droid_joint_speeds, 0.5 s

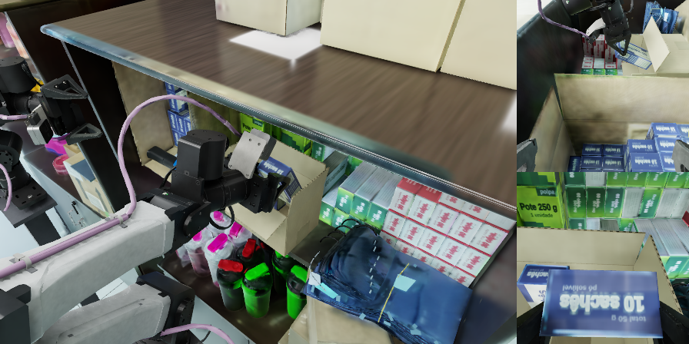R joints 14 42 18 3 17 3, 296 -289 199, 94 -7 -33, -6 -100 5, 62. L joints -27 29 9 20 42 90, 160 100 248, 34 -94 0, -1 0 -100, 88. Camera -81 -580 611, 58 50 -65, 64 -77 -1

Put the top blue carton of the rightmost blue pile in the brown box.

[-0.14, 0.65, 0.36, -0.18, -0.17, 0.03, 0.35, 0.00, 0.00, 0.00, 0.00, 0.00, 0.00, 0.00]
